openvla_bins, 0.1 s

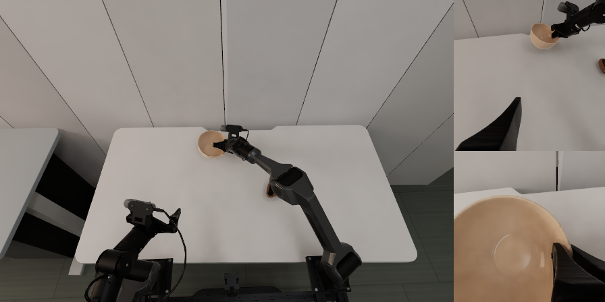R -4 -30 1110, -28 -11 96, 96 7 28, 5. L -204 187 764, 27 -35 90, 96 14 -23, 100. Camera 996, -2 -55 -84

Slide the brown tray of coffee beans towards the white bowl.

132 126 126 130 123 135 0 139 125 134 122 133 134 255
